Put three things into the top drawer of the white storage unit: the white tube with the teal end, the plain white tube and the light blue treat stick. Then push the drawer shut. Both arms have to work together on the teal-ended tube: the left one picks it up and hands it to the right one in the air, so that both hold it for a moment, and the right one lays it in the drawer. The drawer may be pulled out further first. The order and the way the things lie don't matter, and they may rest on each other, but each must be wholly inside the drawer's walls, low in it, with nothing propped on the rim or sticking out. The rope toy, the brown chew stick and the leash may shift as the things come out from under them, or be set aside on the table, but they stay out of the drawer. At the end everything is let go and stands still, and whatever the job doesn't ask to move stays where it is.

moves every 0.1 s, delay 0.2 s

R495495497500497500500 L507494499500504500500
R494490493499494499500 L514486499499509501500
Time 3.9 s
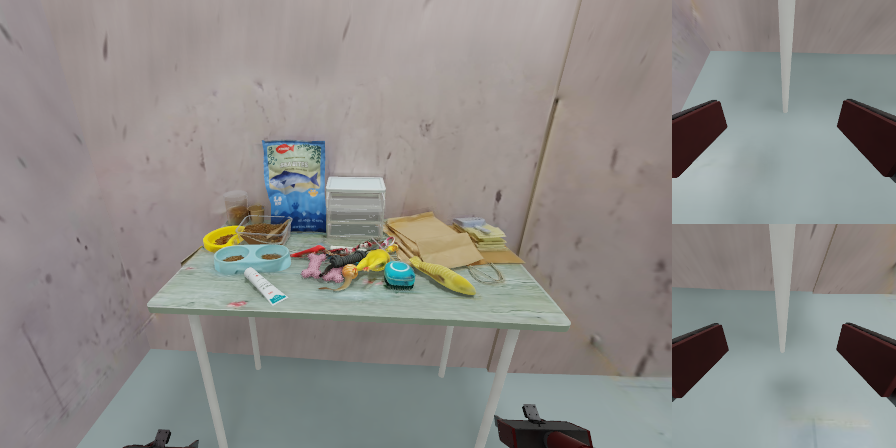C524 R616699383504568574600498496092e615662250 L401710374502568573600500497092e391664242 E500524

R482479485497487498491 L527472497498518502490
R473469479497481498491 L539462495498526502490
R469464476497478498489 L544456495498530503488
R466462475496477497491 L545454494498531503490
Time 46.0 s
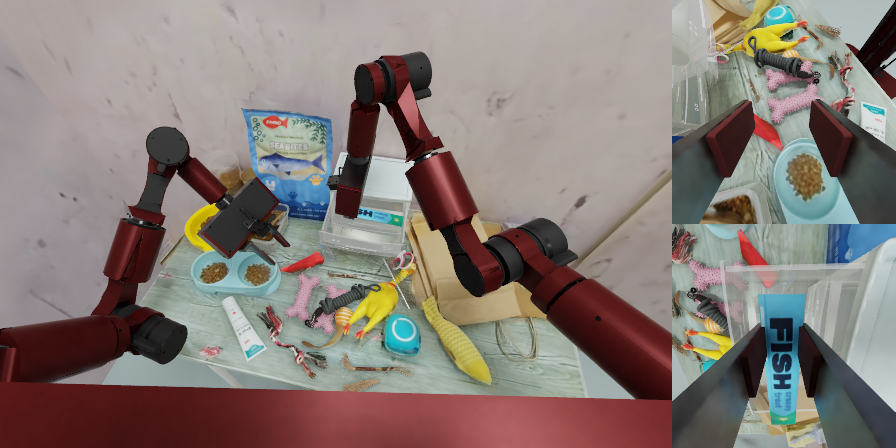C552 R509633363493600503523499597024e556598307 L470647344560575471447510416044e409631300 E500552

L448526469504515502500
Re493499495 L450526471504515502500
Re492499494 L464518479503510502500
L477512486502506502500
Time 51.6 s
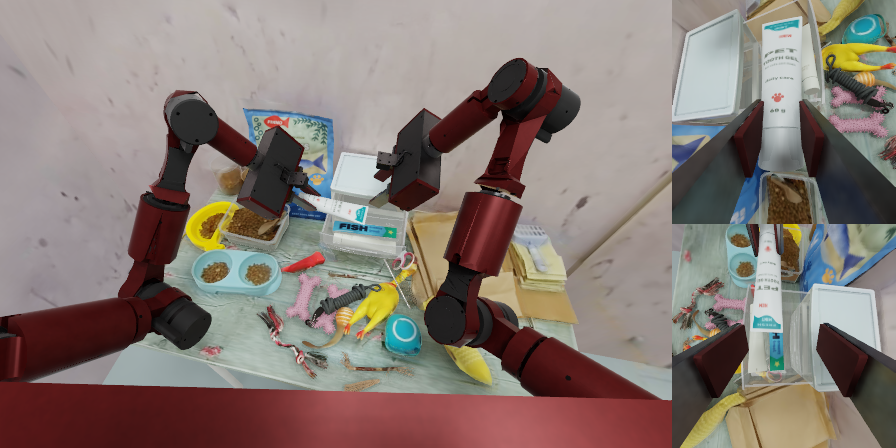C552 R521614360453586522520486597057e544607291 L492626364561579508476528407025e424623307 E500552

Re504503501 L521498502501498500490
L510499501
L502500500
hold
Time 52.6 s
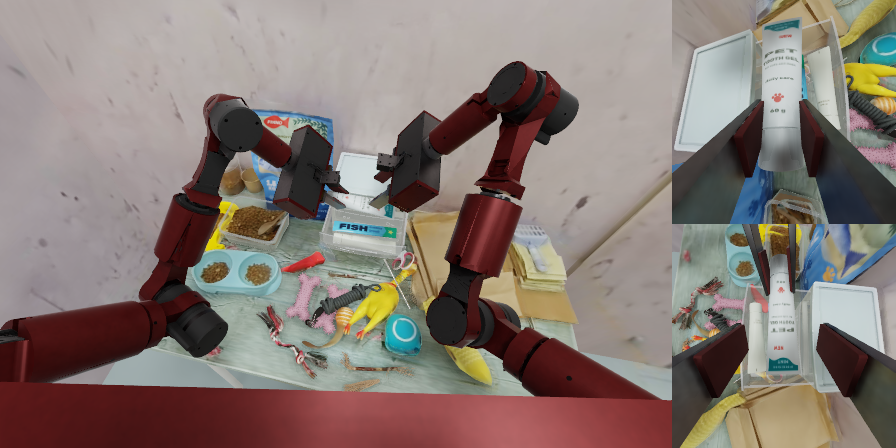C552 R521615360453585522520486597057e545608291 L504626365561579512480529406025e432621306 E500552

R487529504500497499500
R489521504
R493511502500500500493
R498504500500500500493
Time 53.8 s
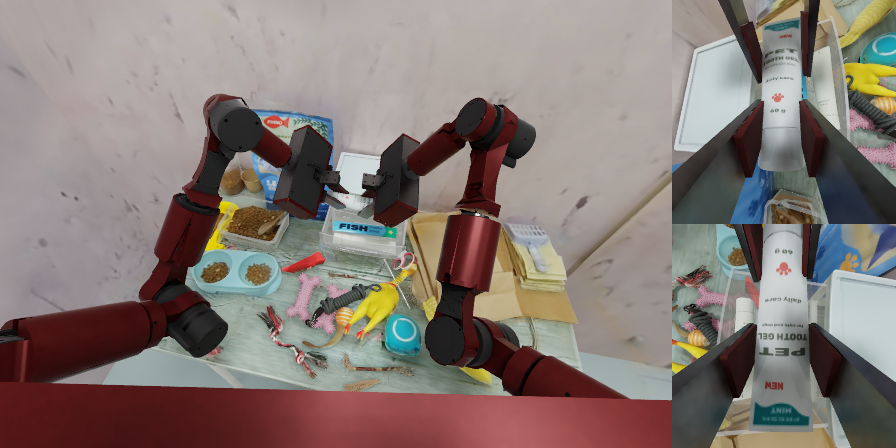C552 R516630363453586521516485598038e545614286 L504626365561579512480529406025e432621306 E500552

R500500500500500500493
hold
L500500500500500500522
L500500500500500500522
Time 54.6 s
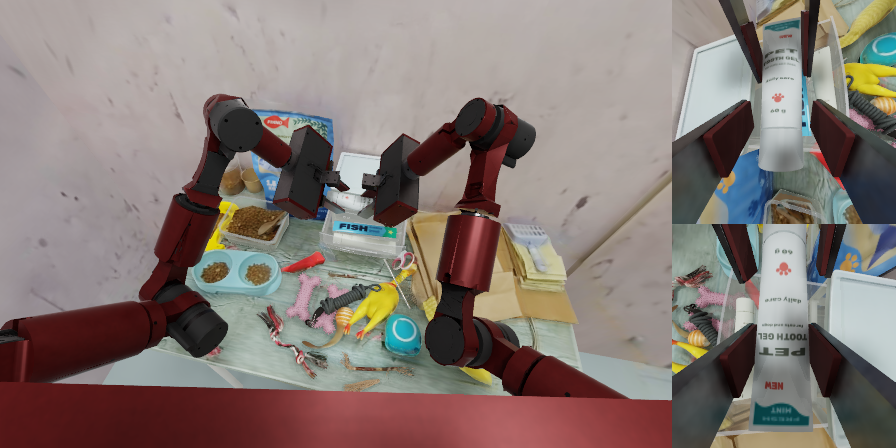C552 R516630363453586521516485598038e545614286 L504626365561579512480529406046e432621306 E500552

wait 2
L496494499
L491488498
L480481496499500500500
L470477495498500500500
R504503502 L458491495495500500500
R506506503500502501490 L450506494492500499500
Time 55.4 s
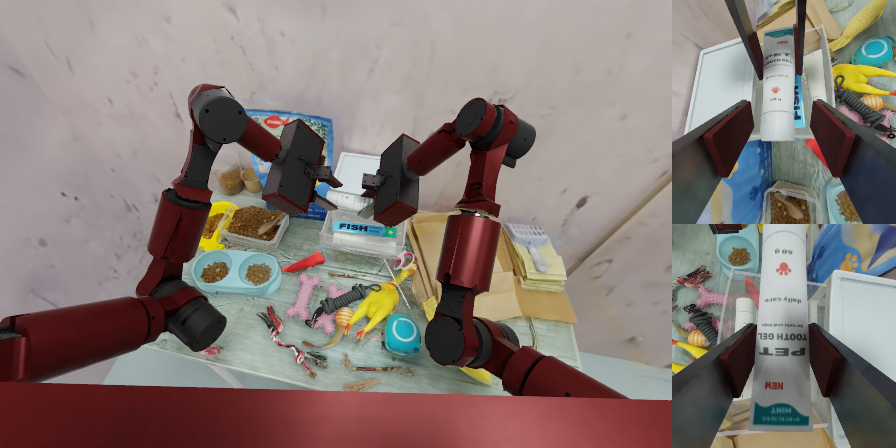C552 R516630363453586521516485598038e545614286 L499621363561579510480528406046e430620307 E500552

R510513506500504501490 L446514494490500499500
R513519508499504500490 L445517494490501499500
R509523507 L453515495492501500500
R503524505 L461512495493500500500
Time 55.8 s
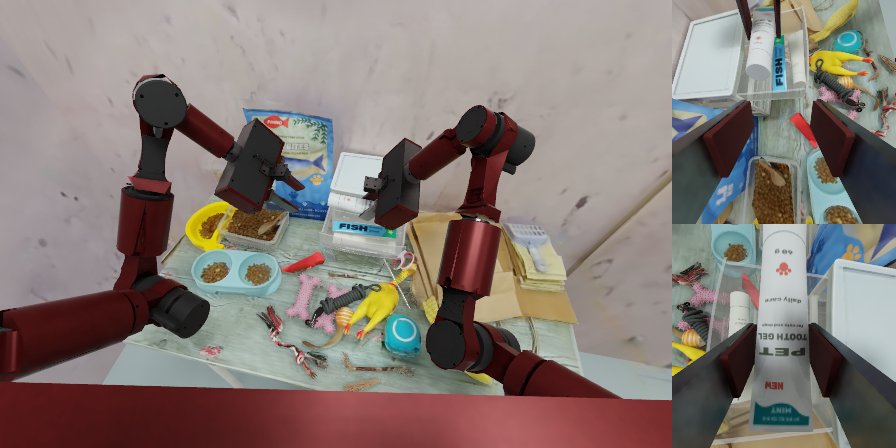C552 R517633364453586522518485597038e545616284 L478622361562579501480517404046e420621309 E500552

R501521503 L478506497496500500500
R501517502 L492502499
R500509500500500500514 L498501500
R500503499500500500506 Le495500500
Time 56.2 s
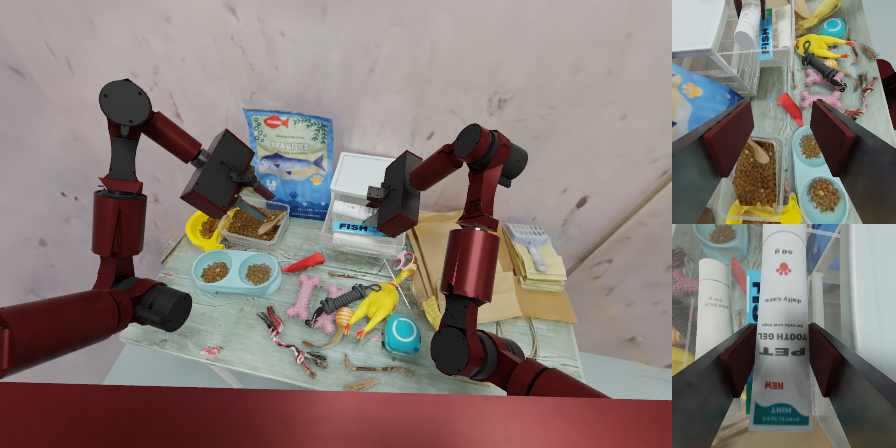C552 R519642366454586522520486597038e547619283 L464627360562579495480509402046e411623309 E500552

R502497498
R504493497
R510482495
R515472493
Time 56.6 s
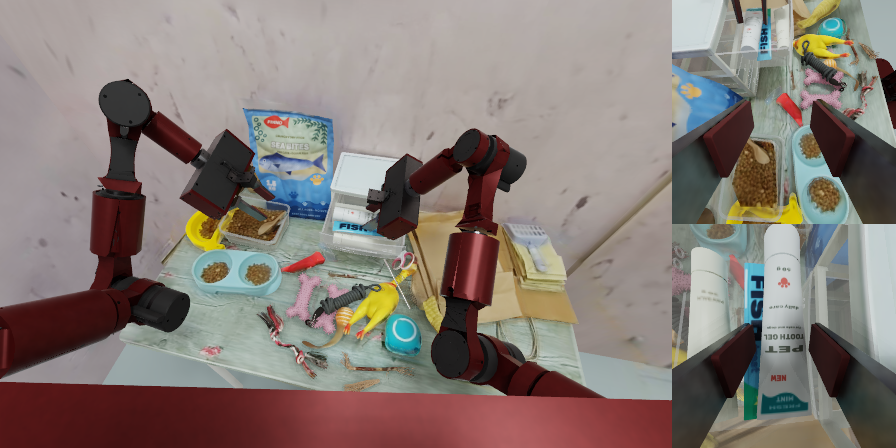C552 R520643366453586522520486597044e548620282 L464627360562579494479509403046e411623309 E500552

R509474483503500500500
R502479474505500499500
R490491460506500499500e489517466
R480498452508500499500e486522450
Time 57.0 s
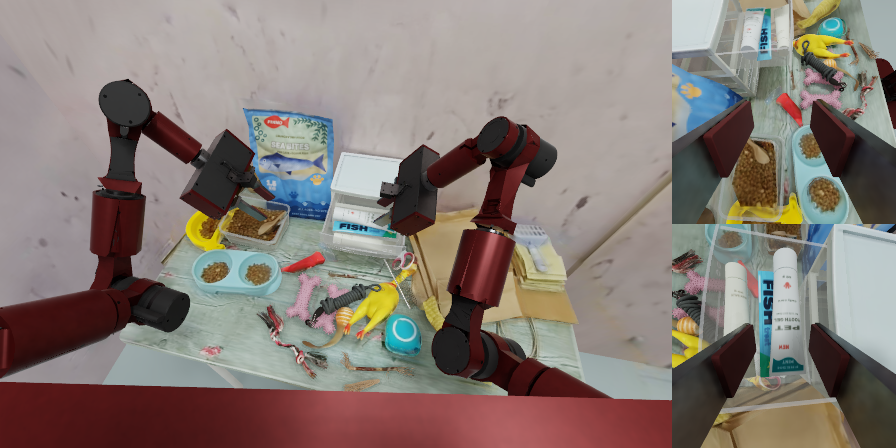C552 R525634361454585525521483596044e547620281 L464627360562579494479509403046e411623309 E500552

R477506451508500499500
R478509455508500499500
R483520472504500499500
R488529487501500499500
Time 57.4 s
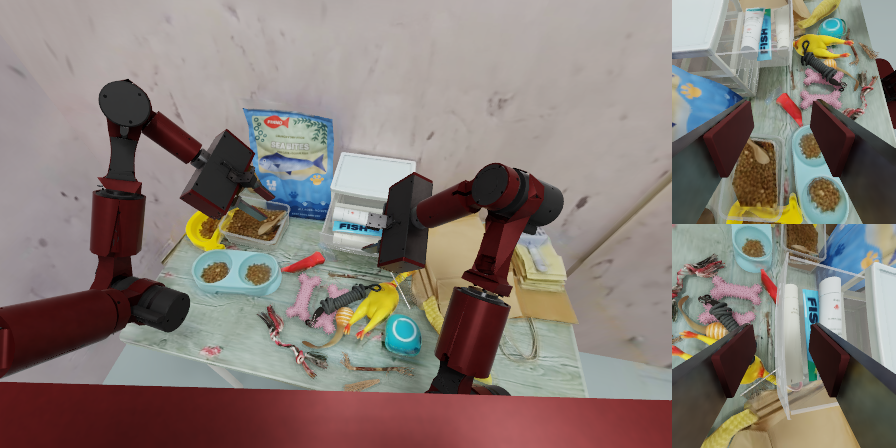C552 R516633342455583534520472594044e541627263 L464627360562579494479509403046e411623309 E500552

R493524495
R496517498
R498508500
R500502500e505504500
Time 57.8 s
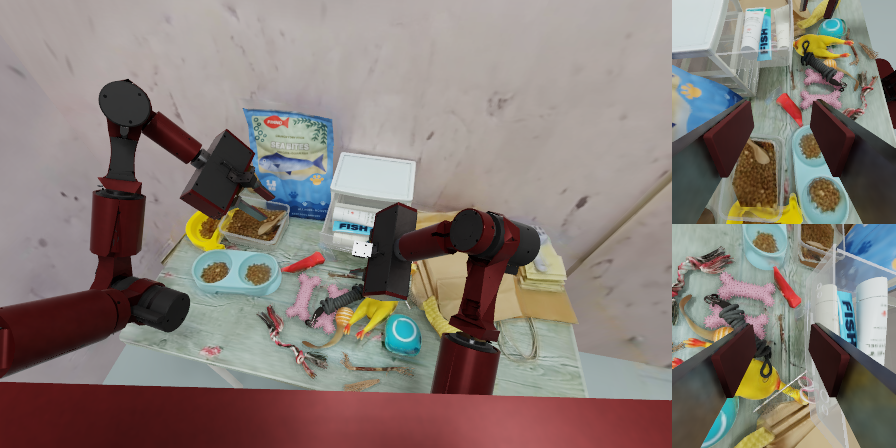C552 R511642336456582537520469593044e540631249 L464627360562579494479509403046e411623309 E500552

Re504503501
hold
hold
hold
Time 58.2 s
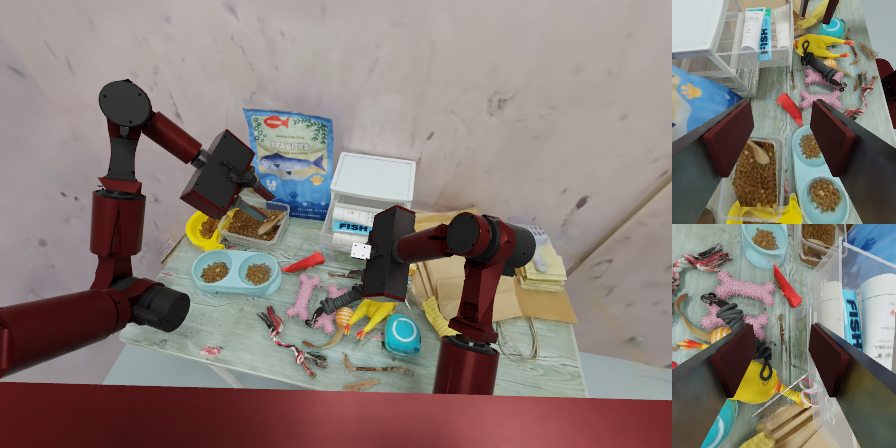C552 R511644336456582537520469593044e541632249 L464627360562579494479509403046e411623309 E500552

R500500503
R501500505
R503500516
R505500525501501500500
R507499532
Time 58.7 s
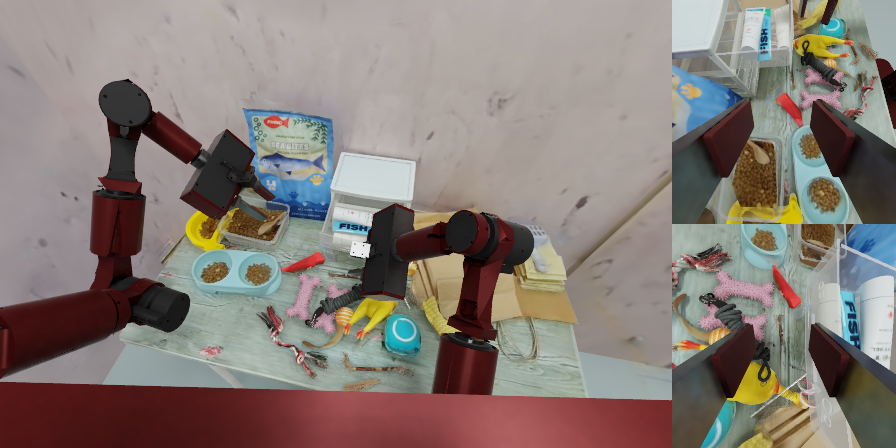C552 R511644338456582536519469593044e541632251 L464627360562579494479509403046e411623309 E500552

R507499535
R507499537
R507499537
R507499535
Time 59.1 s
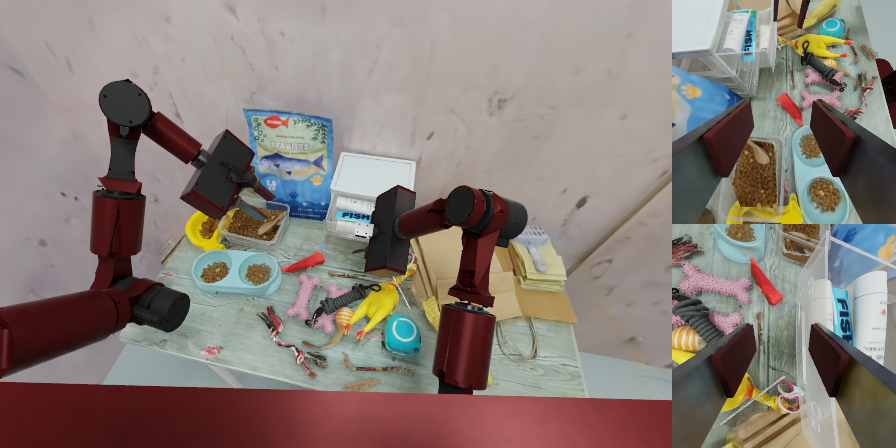C552 R513644351457582537520468593044e544631261 L464627360562579494479509403046e411623309 E500552

R507498533e515495530
R505498526e513496524
R505499521
R503500514
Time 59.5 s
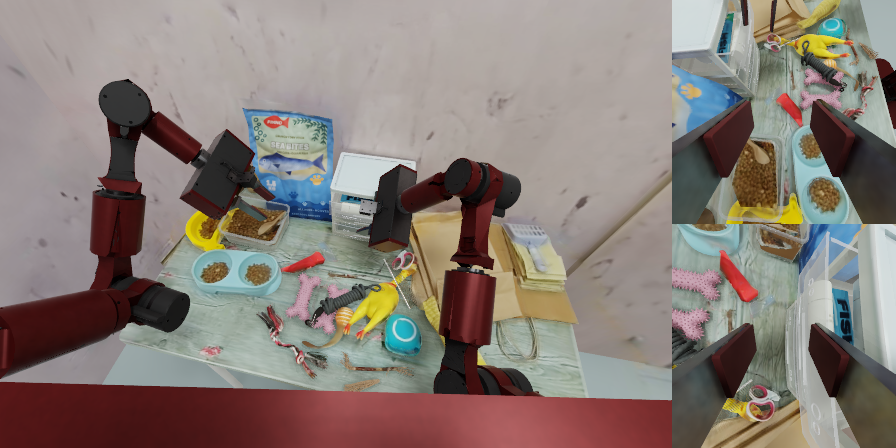C552 R516644364456582537520469593044e549628272 L464627360562579494479509403046e411623309 E500552

R503499511
R501498497
R500496484
R505491472
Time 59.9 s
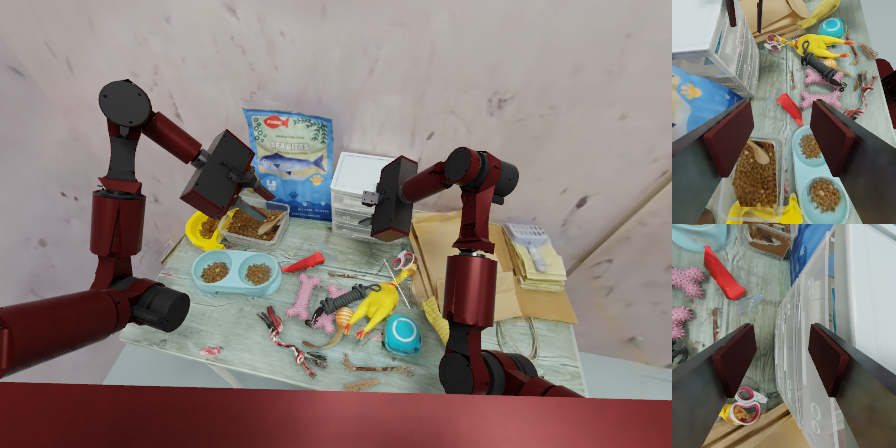C552 R518644370457582538520468593044e551627277 L464627360562579494479509403046e411623309 E500552

R511486464
R520481462
R526477462
R520482473
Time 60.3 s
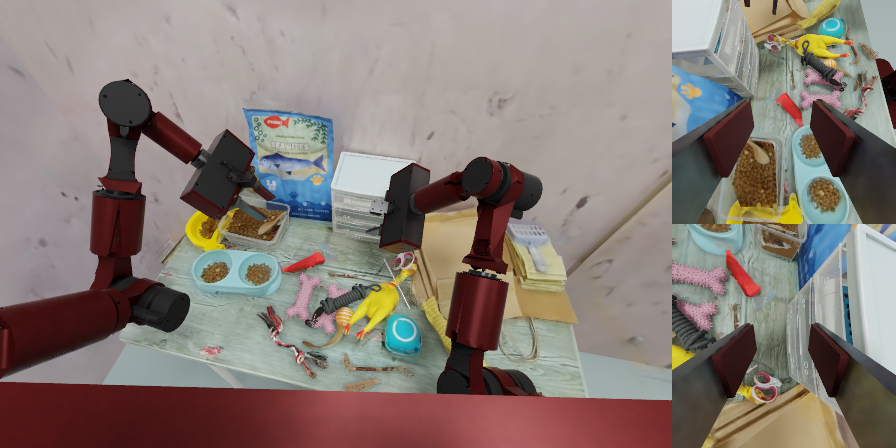C552 R522639358457582538521468592044e550630272 L464627360562579494479509403046e411623309 E500552

R512489483e507504501
R506495493e506503502
R503499499
hold
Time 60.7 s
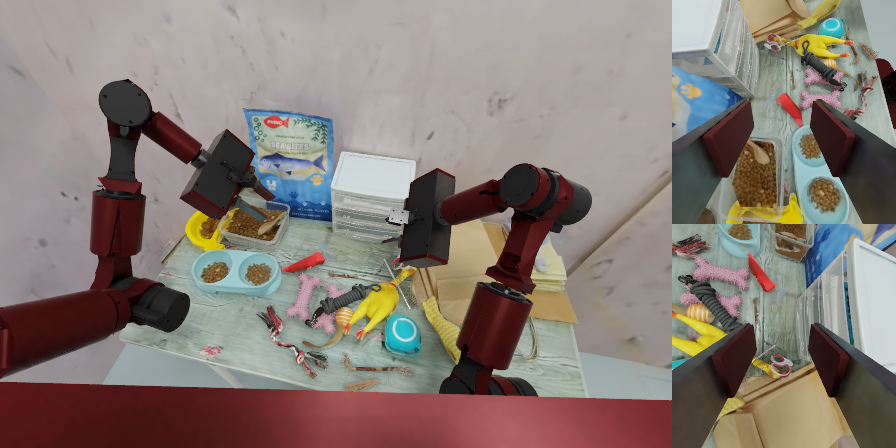C552 R528633348457582538521468593044e551631270 L464627360562579494479509403046e411623309 E500552

hold
hold
hold
hold
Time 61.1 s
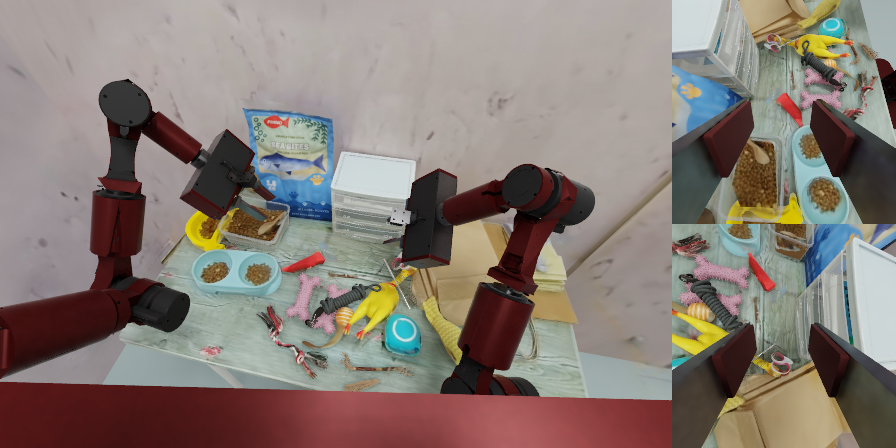C552 R529632347457582538521468592044e552632270 L464627360562579494479509403046e411623309 E500552

hold
hold
hold
hold
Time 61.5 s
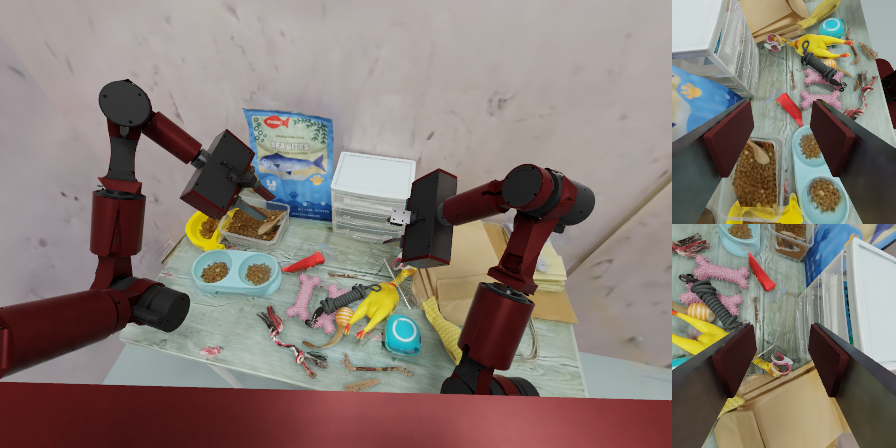C552 R529632347457582538521468592044e552632270 L464627360562579494479509403046e411623309 E500552

hold
hold
hold
hold
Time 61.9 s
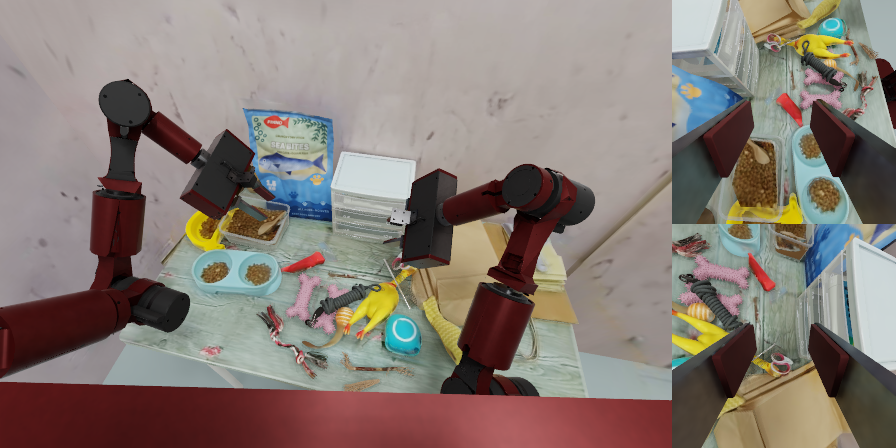C552 R529632347457582538521468592044e552632270 L464627360562579494479509403046e411623309 E500552

done
